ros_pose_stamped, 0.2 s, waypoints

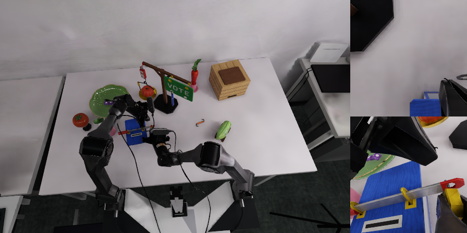R 310 112 77, 86 31 -40, 14 -90 -42, 13. L 368 132 107, 8 -34 -94, -99 -12 -4, 0. Camera -148 1 1034, 49 -1 -87, -7 -100 -3
right_pose: {position: {x: 0.3105, y: 0.1121, z: 0.0768}, orientation: {x: -0.834, y: 0.052, z: -0.504, w: 0.220}}
right_gripper: {position: 0.0126}
left_pose: {position: {x: 0.3678, y: 0.1323, z: 0.1074}, orientation: {x: 0.735, y: -0.655, z: 0.144, w: 0.103}}
left_gripper: {position: 0.0000}

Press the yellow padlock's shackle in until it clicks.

right_pose: {position: {x: 0.3108, y: 0.1091, z: 0.0789}, orientation: {x: -0.832, y: 0.050, z: -0.507, w: 0.219}}
right_gripper: {position: 0.0000}
left_pose: {position: {x: 0.3682, y: 0.1323, z: 0.1077}, orientation: {x: 0.738, y: -0.651, z: 0.143, w: 0.102}}
